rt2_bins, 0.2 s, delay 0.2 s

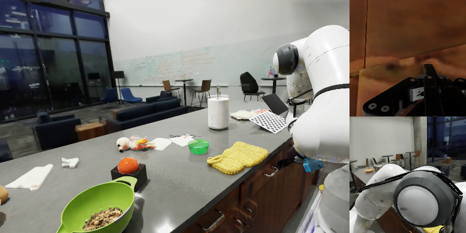R 296 -497 -141, 60 0 -80, 23 96 16, 0. Camera 15 488 410, 73 -64 -23, -67 -74 -7

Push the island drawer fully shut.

0 129 128 128 128 128 128 255
